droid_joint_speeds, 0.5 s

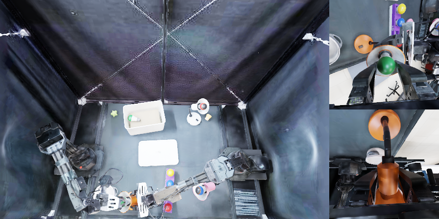R joints 23 36 -28 -15 44 -156, -224 152 147, -8 63 -77, -99 -12 0, 35. L joints -56 -11 22 33 66 -156, -230 181 222, 8 -56 -83, -3 -83 56, 39. Camera -219 6 1230, 44 -1 -90, 2 -100 3

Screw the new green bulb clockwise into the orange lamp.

[0.00, 0.00, 0.01, 0.01, -0.01, -0.01, 1.00, 0.02, 0.03, -0.05, -0.01, 0.01, 2.11, 0.45]
